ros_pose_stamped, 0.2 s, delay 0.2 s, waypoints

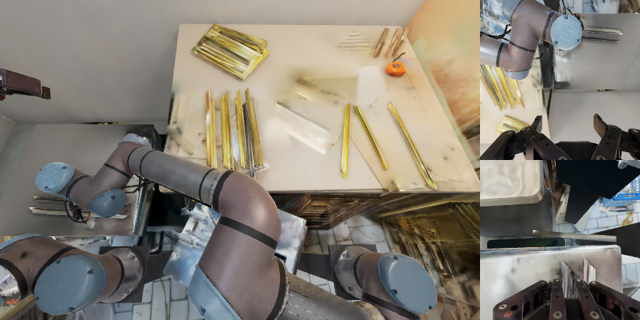R 234 447 -18, 0 0 -100, -100 5 0, 17. L 369 447 423, 46 0 -89, -1 100 0, 88. Camera 72 9 764, 40 -2 -92, -1 -100 1
right_pose: {position: {x: 0.2340, y: 0.4469, z: -0.0185}, orientation: {x: 0.690, y: -0.724, z: 0.003, w: 0.000}}
right_gripper: {position: 0.0167}
left_pose: {position: {x: 0.3689, y: 0.4469, z: 0.4229}, orientation: {x: -0.003, y: 0.972, z: -0.001, w: 0.234}}
left_gripper: {position: 0.0876}

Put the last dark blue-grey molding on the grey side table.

right_pose: {position: {x: 0.2337, y: 0.4464, z: -0.0213}, orientation: {x: 0.690, y: -0.724, z: 0.003, w: 0.000}}
right_gripper: {position: 0.0396}
